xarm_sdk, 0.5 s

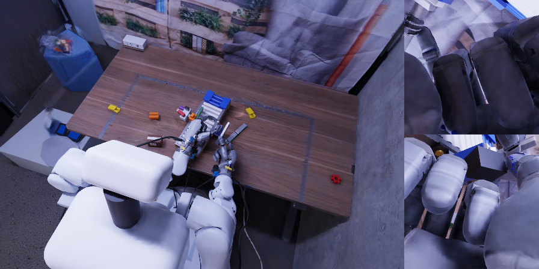R 456 -104 133, 67 71 20, -46 19 87, 13, tips -45 -153 236, -44 -174 237, -19 -136 143, 4 -133 146, 21 -137 140. L 517 -69 143, 57 -77 -28, 82 55 16, 14, tips -77 154 213, -77 177 215, -35 142 113, -14 142 110, 7 145 107. Camera -170 -242 1221, 48 18 -86, 34 -94 0
right.set_servo_cartesian([456.4, -103.7, 132.9, 77.0, 26.8, 130.9])
right.set_gripper_position(114)
right.move_thumb(-45.5, -153.2, 235.6)
right.move_index(-43.8, -173.9, 236.6)
right.move_middle(-18.9, -135.5, 143.5)
right.move_ring(4.3, -132.6, 146.3)
right.move_little(21.1, -136.9, 139.7)
left.set_servo_cartesian([516.9, -69.3, 143.3, 150.7, 71.2, 95.7])
left.set_gripper_position(122)
left.move_thumb(-77.2, 154.1, 213.5)
left.move_index(-76.9, 177.1, 214.7)
left.move_middle(-35.1, 141.8, 113.4)
left.move_ring(-13.9, 141.7, 109.6)
left.move_little(7.1, 145.0, 107.1)

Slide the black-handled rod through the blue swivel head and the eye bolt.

right.set_servo_cartesian([456.4, -103.8, 132.9, 77.1, 26.8, 131.0])
right.set_gripper_position(0)
right.move_thumb(-45.5, -153.1, 235.7)
right.move_index(-43.8, -173.8, 236.5)
right.move_middle(-18.9, -135.4, 143.7)
left.set_servo_cartesian([516.4, -67.4, 141.8, 148.8, 70.5, 94.7])
left.set_gripper_position(0)
left.move_thumb(-77.0, 154.0, 213.6)
left.move_index(-77.0, 177.4, 214.8)
left.move_middle(-35.1, 141.7, 113.6)
